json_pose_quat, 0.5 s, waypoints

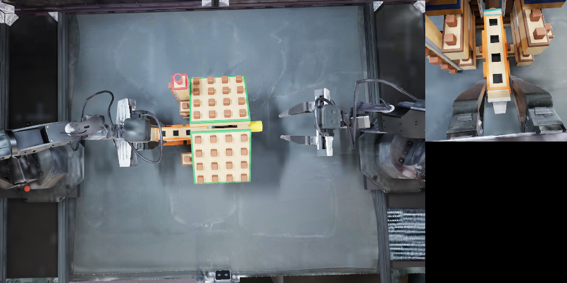R 74 -156 105, 1 86 -51, -100 0 -1, 43. L 64 146 93, 0 -73 -68, -100 -1 0, 31. Camera -8 15 856, 7 1 -100, -3 -100 -1
{"right": {"position": [0.074, -0.156, 0.105], "rotation": [0.353, -0.614, 0.614, 0.348], "gripper": 0.043}, "left": {"position": [0.064, 0.146, 0.093], "rotation": [0.282, 0.652, -0.645, 0.282], "gripper": 0.031}}

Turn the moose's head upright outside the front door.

{"right": {"rotation": [0.352, -0.615, 0.614, 0.348], "gripper": 0.044}, "left": {"position": [0.065, 0.120, 0.091], "rotation": [0.279, 0.651, -0.647, 0.281], "gripper": 0.000}}
